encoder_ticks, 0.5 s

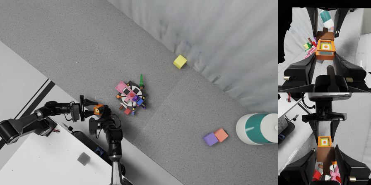R joints 43 91 -82 26 55 -94, 258 50 152, 15 62 -77, 70 48 53, 46. L joints -10 71 -16 54 -54 -4, 256 95 107, 63 -77 -11, -70 -49 -53, 43. Camera 274 -165 1503, 13 9 -99, 61 -79 1
2538,3088,1113,2344,2670,982,46,1938,2853,1861,2657,1428,2007,43

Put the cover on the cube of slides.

2528,3078,1122,2349,2669,972,0,1947,2858,1859,2666,1418,2006,0
